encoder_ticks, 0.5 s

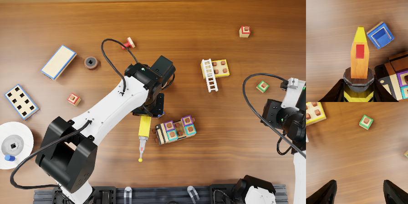R joints -19 56 54 -57 -1 -4, 233 -321 193, 49 -13 -87, -26 -97 0, 52. L joints -36 106 80 -66 0 -31, 261 47 97, -3 0 -100, -11 -99 1, 30. Camera 33 30 903, 31 0 -95, -2 -100 0
1829,2689,2660,1402,2033,2001,52,1637,3249,2960,1301,2052,1693,30

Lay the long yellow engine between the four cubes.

1829,2689,2660,1402,2033,2001,53,1522,3332,3129,1232,2068,1380,19
